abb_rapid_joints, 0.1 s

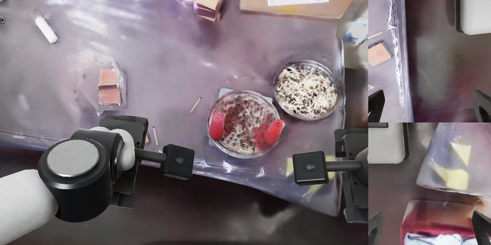R joints -54 72 -75 -142 -7 59 -58, 298 -173 158, -1 1 -100, 100 0 -1, 89. L joints -55 72 -75 -138 -11 50 -61, 319 181 150, 0 1 -100, -99 12 0, 87. Camera 182 84 739, 35 0 -94, 1 -100 0
T_ROB_R: MoveAbsJ [-54.4,72.2,-74.9,-142.4,-6.6,59.2,-58.4], vmax, fine, tool0;
T_ROB_R: g_MoveTo 89.0;
T_ROB_L: MoveAbsJ [-54.7,72.1,-74.9,-137.7,-11.3,49.7,-61.1], vmax, fine, tool0;
T_ROB_L: g_MoveTo 87.1;

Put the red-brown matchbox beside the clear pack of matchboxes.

T_ROB_R: MoveAbsJ [-54.4,72.8,-74.9,-142.6,-6.5,58.8,-58.2], vmax, fine, tool0;
T_ROB_L: MoveAbsJ [-57.0,70.0,-76.1,-131.1,-15.1,35.9,-63.9], vmax, fine, tool0;
T_ROB_L: g_MoveTo 80.6;
